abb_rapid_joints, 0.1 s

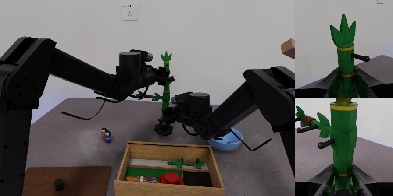R joints 28 125 75 42 -14 -4, 520 17 137, 74 65 -17, 67 -75 2, 24. L joints -27 107 77 31 8 -1, 515 24 292, 83 -56 0, -56 -83 3, 20. Camera -195 -17 478, 92 14 -38, 15 -99 0
T_ROB_R: MoveAbsJ [28.1,124.5,74.6,41.9,-13.7,-3.9], vmax, fine, tool0;
T_ROB_R: g_MoveTo 23.9;
T_ROB_L: MoveAbsJ [-26.8,106.9,77.0,31.5,7.6,-1.4], vmax, fine, tool0;
T_ROB_L: g_MoveTo 19.8;

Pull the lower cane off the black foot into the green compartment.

T_ROB_R: MoveAbsJ [28.1,125.2,74.0,38.7,-13.6,-3.8], vmax, fine, tool0;
T_ROB_R: g_MoveTo 13.7;
T_ROB_L: MoveAbsJ [-26.8,106.8,77.0,32.0,7.5,-1.2], vmax, fine, tool0;
T_ROB_L: g_MoveTo 7.1;
